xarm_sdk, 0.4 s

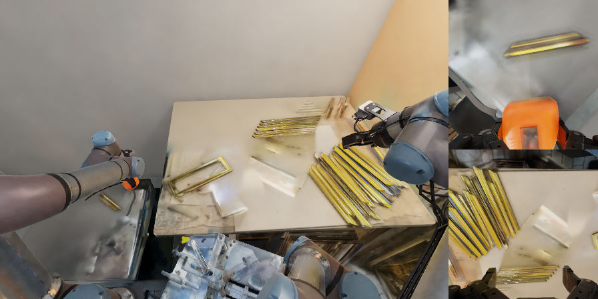R 379 -453 432, 49 0 -87, 0 100 0, 88. L 525 456 50, -1 0 -100, 72 69 -1, 69. Camera -64 -16 940, 66 -1 -75, -3 -100 -2
right.set_servo_cartesian([378.8, -452.8, 432.3, -180.0, 29.2, 180.0])
right.set_gripper_position(850)
left.set_servo_cartesian([525.4, 455.9, 50.3, -179.5, -0.2, 133.5])
left.set_gripper_position(673)

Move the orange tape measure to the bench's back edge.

left.set_servo_cartesian([522.9, 465.7, 51.9, -179.6, -0.1, 133.2])
left.set_gripper_position(286)
